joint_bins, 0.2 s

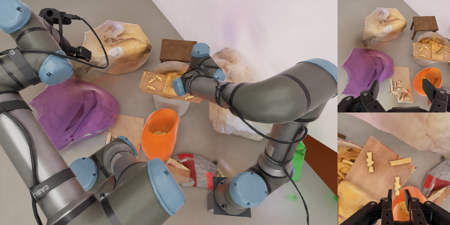R joints -56 -110 -110 -49 91 97, 530 -104 68, 1 0 -100, -89 -45 -1, 28. L joints -46 -53 -111 -85 72 40, 369 361 433, 48 1 -88, 1 -100 -1, 87. Camera -137 -8 972, 50 2 -87, 8 -100 2

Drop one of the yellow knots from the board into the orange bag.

128 128 128 128 128 128 80 128 128 128 128 128 128 254
